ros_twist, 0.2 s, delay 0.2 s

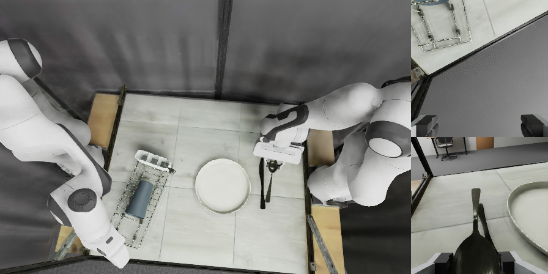R 46 -294 95, -73 7 -68, 15 99 -6, 40. L -348 298 291, -50 -2 -87, -40 -88 25, 76. Camera -266 -5 1234, 34 2 -94, 9 -100 2

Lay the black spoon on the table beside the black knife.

right_twist: {linear: {x: 0.005, y: -0.031, z: -0.068}, angular: {x: 0.03, y: 0.06, z: 0.12}}
right_gripper: {position: 0.000}
left_twist: {linear: {x: 0.000, y: 0.000, z: 0.000}, angular: {x: 0.00, y: 0.00, z: 0.00}}
left_gripper: {position: 0.077}
